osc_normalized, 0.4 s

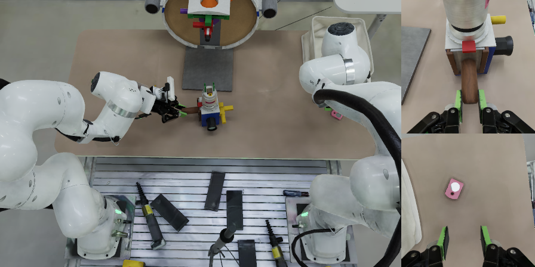R 374 -417 107, -13 -23 -97, -98 17 9, 47. L 351 109 70, 8 -74 -67, -99 -10 -1, 24. Camera -245 18 1165, 42 2 -91, 2 -100 -1

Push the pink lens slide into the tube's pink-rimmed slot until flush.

[0.056, -0.109, -0.144, -0.039, -0.046, -0.308, -0.09, 0.000, 0.000, 0.000, 0.000, 0.000, 0.000, 1.00]
